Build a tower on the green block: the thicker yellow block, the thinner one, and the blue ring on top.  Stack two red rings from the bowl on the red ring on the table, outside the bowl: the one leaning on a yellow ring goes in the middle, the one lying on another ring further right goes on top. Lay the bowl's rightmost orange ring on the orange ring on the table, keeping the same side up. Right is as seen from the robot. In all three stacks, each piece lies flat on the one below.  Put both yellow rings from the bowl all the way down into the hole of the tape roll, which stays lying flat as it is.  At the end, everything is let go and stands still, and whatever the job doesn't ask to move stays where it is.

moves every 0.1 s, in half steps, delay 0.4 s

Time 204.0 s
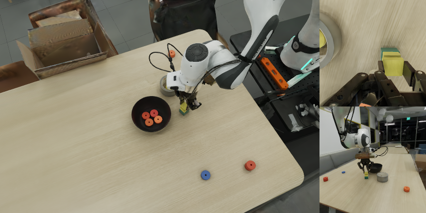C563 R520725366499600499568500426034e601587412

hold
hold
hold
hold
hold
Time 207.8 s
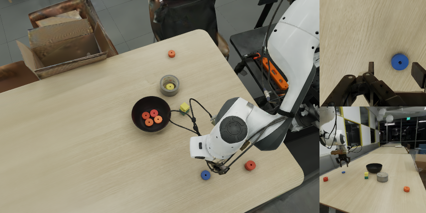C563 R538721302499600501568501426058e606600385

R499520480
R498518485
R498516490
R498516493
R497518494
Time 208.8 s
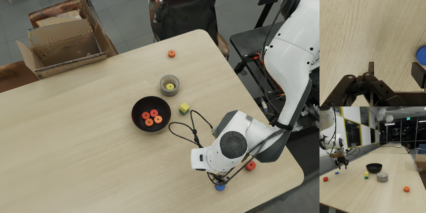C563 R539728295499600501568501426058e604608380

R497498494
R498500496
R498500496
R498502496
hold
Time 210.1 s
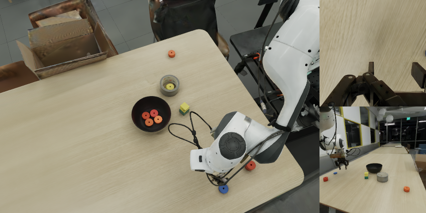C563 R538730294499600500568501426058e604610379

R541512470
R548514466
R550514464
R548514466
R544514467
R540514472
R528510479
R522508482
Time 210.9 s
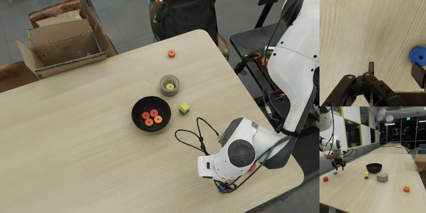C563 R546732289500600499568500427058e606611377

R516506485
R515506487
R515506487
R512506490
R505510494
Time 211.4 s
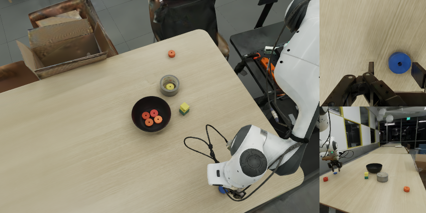C563 R553734283500600499568499427058e608612374

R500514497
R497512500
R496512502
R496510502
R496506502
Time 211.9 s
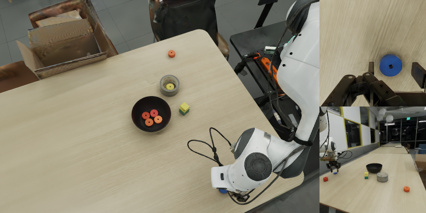C563 R556735281500600499568499426058e609613373

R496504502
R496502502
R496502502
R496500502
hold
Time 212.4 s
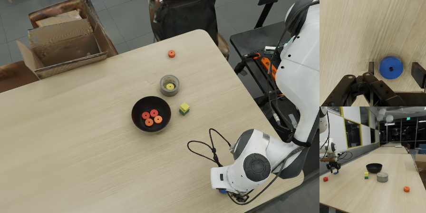C563 R556737281501600499568499426058e609614373

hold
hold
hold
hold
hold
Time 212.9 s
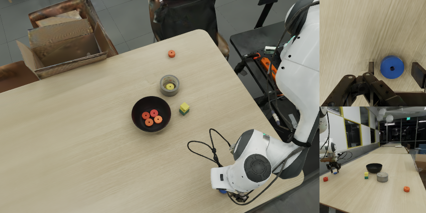C563 R555737281499600500568500426058e609614372

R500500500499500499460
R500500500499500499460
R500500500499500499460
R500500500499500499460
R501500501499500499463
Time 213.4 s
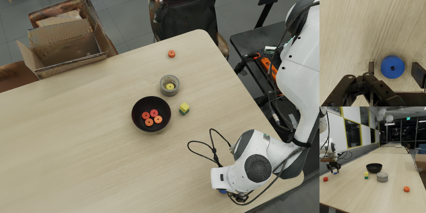C563 R555737281499600500568501426057e609614372

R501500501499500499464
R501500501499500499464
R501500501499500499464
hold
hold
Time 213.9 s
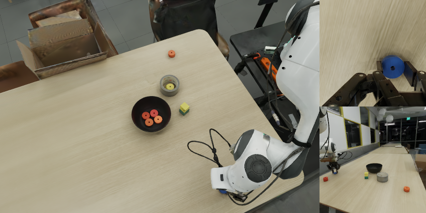C563 R555737281499600500568500426036e609614372

R504500501
R504500501
R507488501
R507476501
R502452513
R497428524
R486424553
R482428578
R481440600
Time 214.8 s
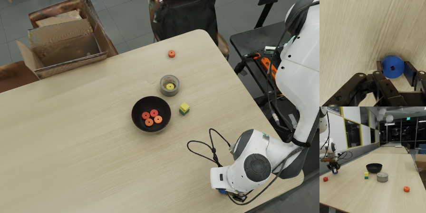C563 R555737281499600499567500426036e609614372

R492458582504496496490
R494462582
R494462582
R488460590
R494464571
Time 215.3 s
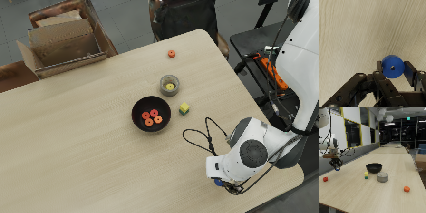C563 R549727289498600498566500425036e608606378

R490462575
R490460578
R486458588
R493462570
R491462574
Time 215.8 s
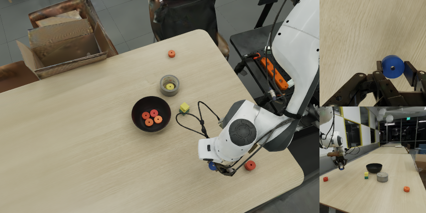C563 R544724302499600499567500425036e607598385

R491460577
R486458585
R491464568
R490462573
R488460574
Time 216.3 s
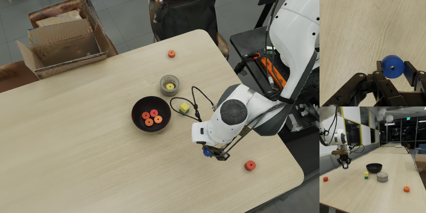C563 R540720315500600500567500426036e607592391

R485458584
R490464567
R488462571
R487462573
R483460583
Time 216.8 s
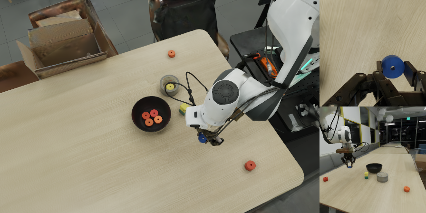C563 R535716327500600500567500426036e608587398

R488464566
R487464570
R486462574
R482460584
R487464567
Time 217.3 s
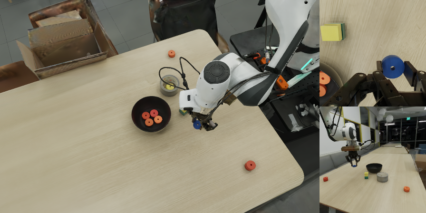C563 R531712339500600500567500426036e608583403

R487464570
R490464567
R491466565
R495468555
R497482547
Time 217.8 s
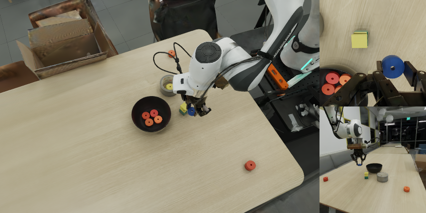C563 R525708353500600499567500426036e610580409

R503492538
R504500534
R502502530
R501498523
R501502514
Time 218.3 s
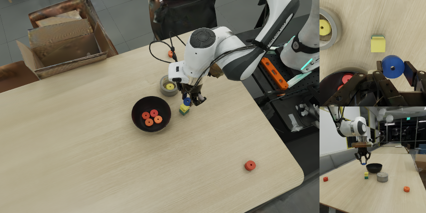C563 R521706362499600499567500426036e610578413

R502504507
R502510504
R500514503
R497512503
R496508502
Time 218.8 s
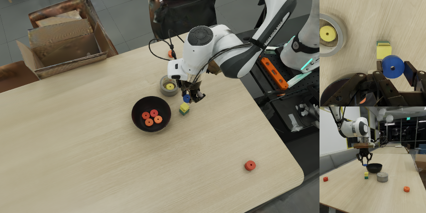C563 R522707366500600500567500426036e610578414

R494504503
R494500503
R494498503
R496498502
hold
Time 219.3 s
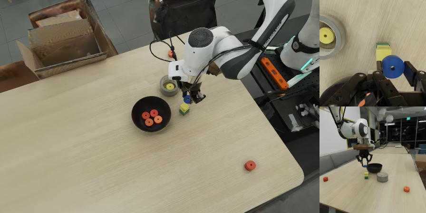C563 R522710366500600499567499426036e610579414

hold
hold
hold
hold
hold
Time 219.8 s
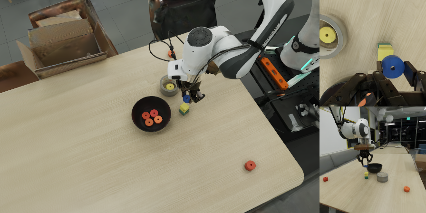C563 R522710367500600499568499426036e609579414

hold
hold
hold
R497514500
R496528502
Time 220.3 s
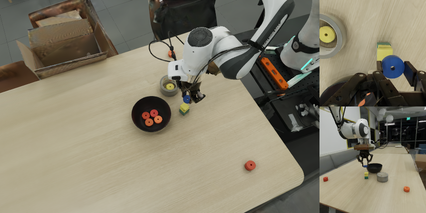C563 R522710367500600499568499427036e609579413

R494544500
R494554500
R494548500
R494542500
R493534499
R493530499
R494528497
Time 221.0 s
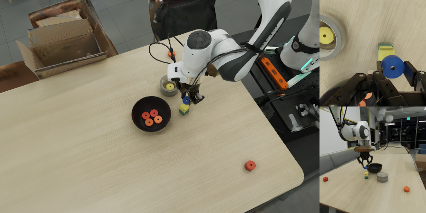C563 R521714367500600499568499426036e608580413

R494524497
R494524497
R493524499
R494520500
R494518500
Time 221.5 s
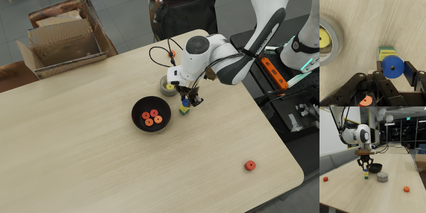C563 R522719367500600499568499426036e605583412

R494516500
R494514500
R493512499
R494510500
R494510500
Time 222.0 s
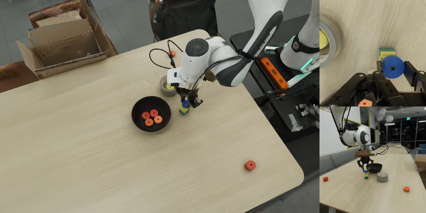C563 R522721367500600498567499426036e604584411

R494508500
R494508500
R494508500
R496506499
R497504500
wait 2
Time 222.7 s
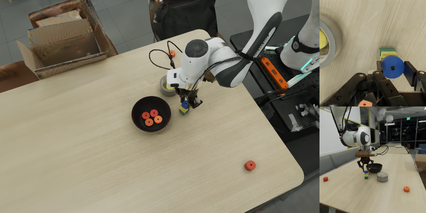C563 R521722367500600499568499426036e603585411

hold
hold
R503498500501502501521
R503498500501502501521
R503498500501502501521
R503498500500502500515
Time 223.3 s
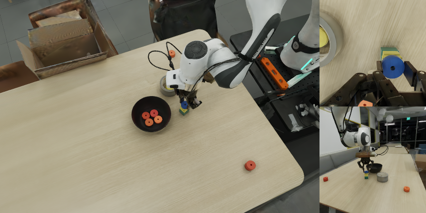C563 R521723367500600499569499427036e603585411

R503498503500500500506
R502498504
hold
hold
hold
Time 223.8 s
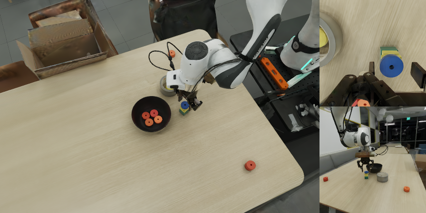C563 R521723366500600500568500426057e603585411

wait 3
R503486500
R503474500
R504448501
R506428503
R517404505
R526388508
R540384513498500496528
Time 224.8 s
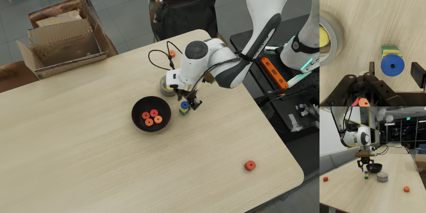C563 R520722367499600499568500426057e604585411

R551388515498500496528
R557406518500498494526
R557424521498498493517
R546454515498498493508
R534476510497498494500
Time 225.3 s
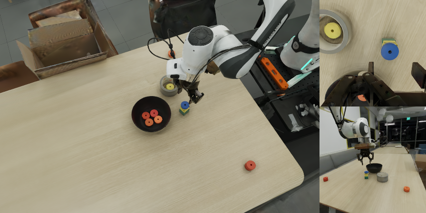C563 R519706367497600500567502426063e611578413

R524492506497498494500
R519500504497498494500
R513500501497498494500
R511498500497498494500
R508496500
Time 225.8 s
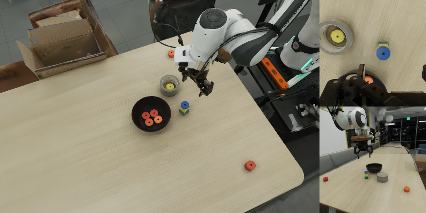C563 R525694369496600501567503426084e620571416

R507496501
R504496501
R503496500
hold
hold
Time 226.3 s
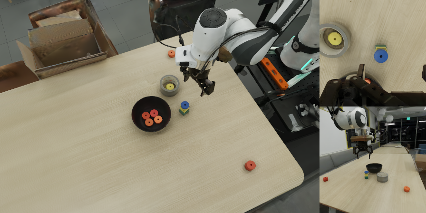C563 R527695370498600500567501426084e621571417

hold
hold
hold
hold
hold
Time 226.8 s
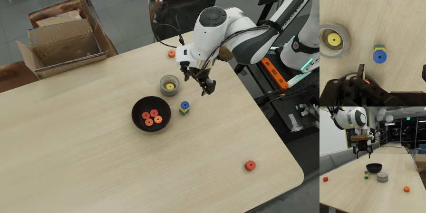C563 R527694370499600499568500426084e621570417

hold
hold
hold
hold
hold
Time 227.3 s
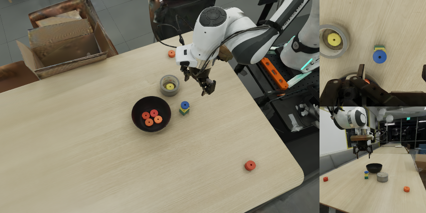C563 R527694370499600499568500426084e621570417

hold
hold
hold
hold
hold
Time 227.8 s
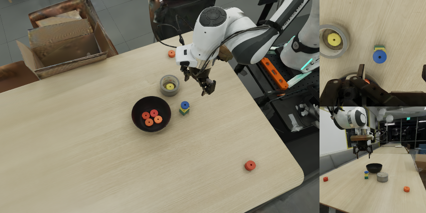C563 R527694370499600499568500426084e621570417

done
